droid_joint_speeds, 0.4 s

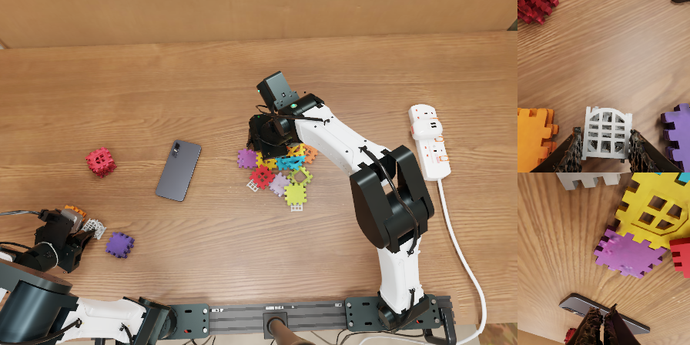R joints 28 124 92 -40 -25 106, 395 41 73, 6 50 -86, -95 -23 -20, 0. L joints 67 104 51 -45 42 101, 205 439 50, 58 -35 -73, -52 -85 0, 27. Camera 33 32 908, 33 0 -94, -4 -100 -1

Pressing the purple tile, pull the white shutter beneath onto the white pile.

[0.00, 0.00, 0.00, 0.00, 0.00, 0.00, 1.00, 0.00, 0.01, 0.00, 0.01, 0.01, -0.01, 0.71]
